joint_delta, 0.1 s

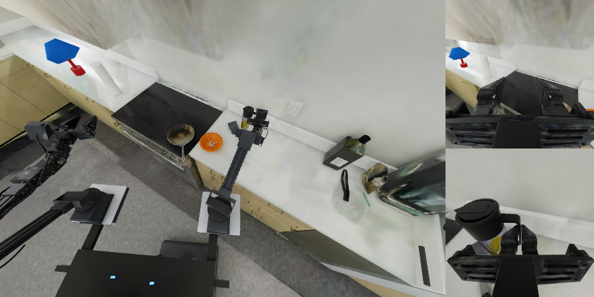R joints -22 55 -13 -35 -27 30, 653 -513 137, 93 -12 -35, -14 -99 -5, 6. L joints 2 -54 67 2 -15 -1, 303 313 453, 100 5 -2, 5 -100 1, 66. Camera -101 -314 938, 51 3 -86, 7 -100 0

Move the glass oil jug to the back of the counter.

R513535437516514493494
